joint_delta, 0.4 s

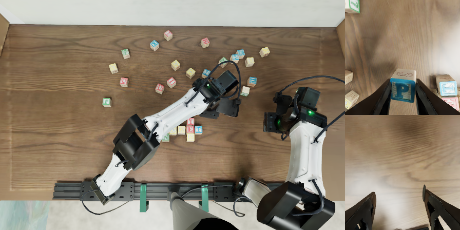R joints -26 76 55 -56 -1 -20, 242 -364 127, 22 -10 -97, -9 -99 9, 60. L joints -51 127 110 -56 5 51, 309 -149 100, 13 -27 -95, -96 20 -19, 31. Camera 29 18 909, 30 -1 -95, 1 -100 1

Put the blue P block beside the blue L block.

R500500500500500500501 L526418401521459289487
